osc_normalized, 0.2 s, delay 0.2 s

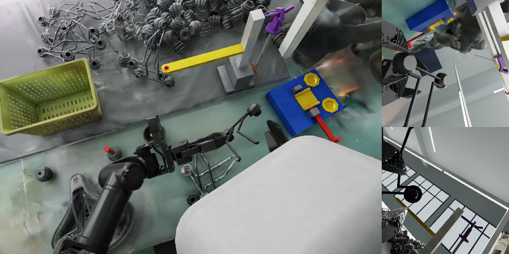R 279 -202 230, 83 36 42, 55 -51 -66, 58. L 301 -99 170, 0 -99 17, -41 16 90, 41. Camera 152 58 894, 27 -9 -96, -30 -95 0

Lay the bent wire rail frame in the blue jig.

[0.005, 0.003, 0.006, 0.000, 0.000, 0.000, -0.26, 0.000, 0.000, 0.000, 0.000, 0.000, 0.000, 1.00]
